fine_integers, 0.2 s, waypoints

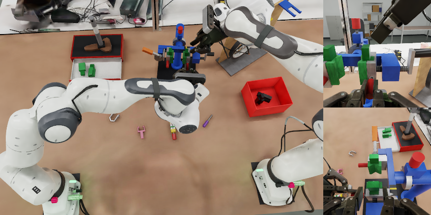R 507 -147 397, 8 65 -76, 99 -13 -1, 39. L 461 -126 313, 96 -13 -26, -13 -99 0, 14. Camera -164 24 1267, 41 -2 -91, -6 -100 -1
50711,-14732,39726,-19391,-17003,-7079,3862,46105,-12609,31331,24267,-1636,18557,1398

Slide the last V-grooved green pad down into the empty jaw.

50708,-14738,39739,-19398,-17007,-7053,3793,46955,-12699,31237,24283,-1675,18548,0
